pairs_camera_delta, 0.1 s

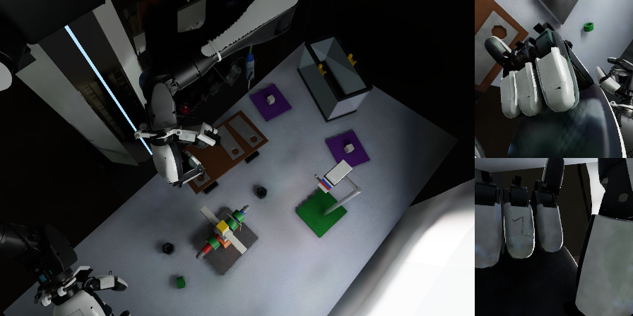R -269 337 709, 75 5 66, -24 -90 35, 43, tips 39 102 69, 40 34 75, 23 74 8, 39 72 -5, 53 72 -17. L -96 -4 770, 21 -7 98, -24 96 13, 42, tips 29 -106 73, 31 -38 76, 19 -74 9, 32 -73 -5, 47 -73 -20. Camera 857, 0 -36 -93

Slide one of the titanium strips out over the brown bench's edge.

R: position x=+0 y=+0 z=+0 rotation rx=+0.0 ry=-0.1 rz=-0.1 grip=+5 thumb thumb_x=+0 thumb_y=+0 thumb_z=+0 index index_x=+0 index_y=+1 index_z=+0 | L: position x=-2 y=+0 z=+9 rotation rx=+0.0 ry=+0.4 rz=+0.5 grip=+6 thumb thumb_x=+0 thumb_y=+0 thumb_z=+0 index index_x=+0 index_y=-1 index_z=+0
